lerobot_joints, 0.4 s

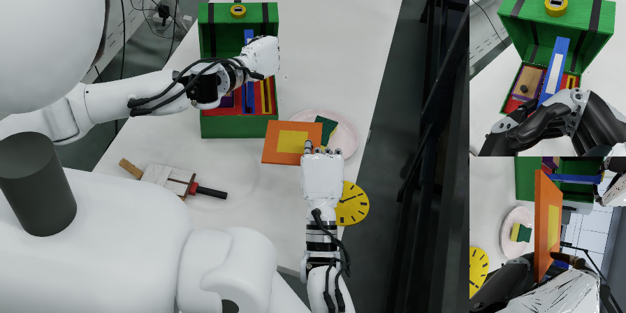R joints 10 -35 14 -103 65 18 -47, 418 -281 167, 95 14 -29, 27 14 95, 7, tips 10 112 189, 8 153 198, -6 116 148, -24 121 145, -43 126 152. L joints -78 -5 -71 -71 -89 -8 -50, 595 -121 227, 63 32 -71, 46 -89 0, 22, tips 36 107 188, 39 161 196, 43 120 148, 60 122 142, 74 130 132. Camera -249 -266 938, 62 13 -77, 21 -98 0
{"right_j1.pos": 10.0, "right_j2.pos": -34.5, "right_j3.pos": 14.2, "right_j4.pos": -103.3, "right_j5.pos": 64.8, "right_j6.pos": 17.9, "right_j7.pos": -47.2, "right_grip.pos": 7, "right_thumb_x.pos": 9.7, "right_thumb_y.pos": 112.3, "right_thumb_z.pos": 188.6, "right_index_x.pos": 7.6, "right_index_y.pos": 152.5, "right_index_z.pos": 197.7, "right_middle_x.pos": -6.4, "right_middle_y.pos": 116.2, "right_middle_z.pos": 148.2, "right_ring_x.pos": -23.9, "right_ring_y.pos": 120.9, "right_ring_z.pos": 145.1, "right_little_x.pos": -42.5, "right_little_y.pos": 125.7, "right_little_z.pos": 151.5, "left_j1.pos": -78.4, "left_j2.pos": -5.5, "left_j3.pos": -71.4, "left_j4.pos": -71.2, "left_j5.pos": -89.4, "left_j6.pos": -7.6, "left_j7.pos": -49.6, "left_grip.pos": 23, "left_thumb_x.pos": 36.4, "left_thumb_y.pos": 106.5, "left_thumb_z.pos": 187.6, "left_index_x.pos": 39.1, "left_index_y.pos": 160.7, "left_index_z.pos": 195.8, "left_middle_x.pos": 43.0, "left_middle_y.pos": 120.0, "left_middle_z.pos": 148.4, "left_ring_x.pos": 60.2, "left_ring_y.pos": 121.6, "left_ring_z.pos": 142.1, "left_little_x.pos": 74.4, "left_little_y.pos": 130.1, "left_little_z.pos": 131.7}

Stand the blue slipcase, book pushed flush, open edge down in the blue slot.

{"right_j1.pos": 10.0, "right_j2.pos": -34.5, "right_j3.pos": 14.2, "right_j4.pos": -103.3, "right_j5.pos": 64.8, "right_j6.pos": 17.9, "right_j7.pos": -47.2, "right_grip.pos": 0, "right_thumb_x.pos": 9.7, "right_thumb_y.pos": 112.1, "right_thumb_z.pos": 188.7, "right_index_x.pos": 7.6, "right_index_y.pos": 152.6, "right_index_z.pos": 197.7, "right_middle_x.pos": -6.4, "right_middle_y.pos": 116.2, "right_middle_z.pos": 148.2, "right_ring_x.pos": -23.9, "right_ring_y.pos": 120.9, "right_ring_z.pos": 145.0, "right_little_x.pos": -42.5, "right_little_y.pos": 125.7, "right_little_z.pos": 151.5, "left_j1.pos": -76.3, "left_j2.pos": -2.5, "left_j3.pos": -70.7, "left_j4.pos": -76.0, "left_j5.pos": -89.7, "left_j6.pos": -5.0, "left_j7.pos": -49.2, "left_grip.pos": 0, "left_thumb_x.pos": 36.4, "left_thumb_y.pos": 106.5, "left_thumb_z.pos": 187.6, "left_index_x.pos": 39.1, "left_index_y.pos": 160.6, "left_index_z.pos": 195.8, "left_middle_x.pos": 43.0, "left_middle_y.pos": 120.0, "left_middle_z.pos": 148.4, "left_ring_x.pos": 60.2, "left_ring_y.pos": 121.6, "left_ring_z.pos": 142.1, "left_little_x.pos": 74.4, "left_little_y.pos": 130.1, "left_little_z.pos": 131.7}
